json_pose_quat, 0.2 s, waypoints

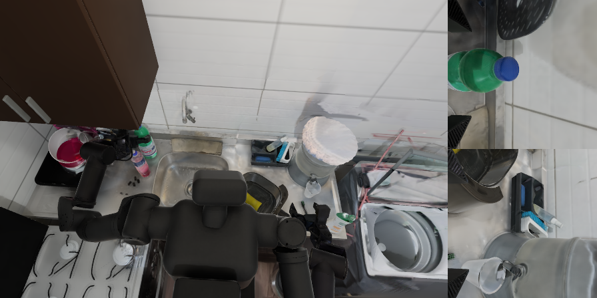R 234 -398 311, 84 11 -54, 10 -99 -6, 103. L 512 443 378, 72 1 -69, 0 -100 -1, 103. Camera -188 -29 1452, 52 2 -85, 7 -100 2
{"right": {"position": [0.234, -0.398, 0.311], "rotation": [0.048, -0.876, -0.029, -0.479], "gripper": 0.103}, "left": {"position": [0.512, 0.443, 0.378], "rotation": [0.006, -0.920, 0.000, -0.391], "gripper": 0.103}}

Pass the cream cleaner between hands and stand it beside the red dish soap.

{"right": {"position": [0.192, -0.437, 0.278], "rotation": [0.024, -0.881, 0.017, -0.473]}, "left": {"rotation": [0.006, -0.920, 0.000, -0.392]}}
